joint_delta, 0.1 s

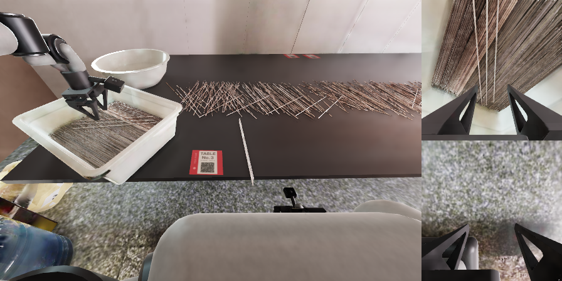R joints 43 25 13 -125 9 57 -9, 304 -290 -351, 37 0 -93, 0 -100 0, 89. L joints -90 67 -82 -74 10 1 -80, 475 426 106, -1 1 -100, -100 -8 1, 57. Torso joints 160. Base. Camera 64 61 389, 70 0 -71, -1 -100 0

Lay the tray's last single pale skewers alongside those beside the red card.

L510499504511499490504501 B500500500
